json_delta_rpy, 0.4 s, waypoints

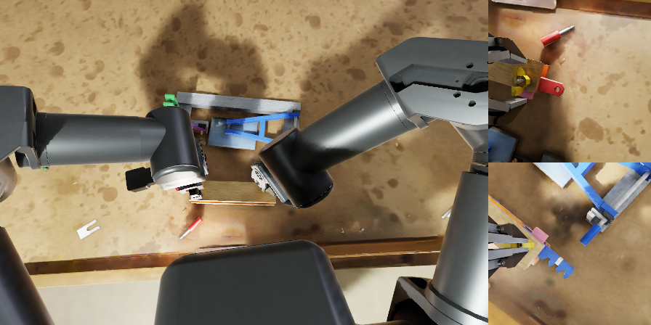R 315 -88 97, 0 0 -100, -85 -52 0, 7. L 344 107 92, 1 1 -100, 99 13 1, 53. Camera 146 -2 848, 30 -4 -95, -11 -99 0

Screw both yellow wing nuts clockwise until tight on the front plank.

{"right": {"position": {"x": -0.1, "y": 0.2, "z": 0.0}, "rotation": {"roll": 0.0, "pitch": 0.0, "yaw": -0.1}, "grip": 0.00}, "left": {"position": {"x": 0.2, "y": -2.0, "z": -0.4}, "rotation": {"roll": -0.2, "pitch": 0.5, "yaw": 26.2}, "grip": 0.51}}
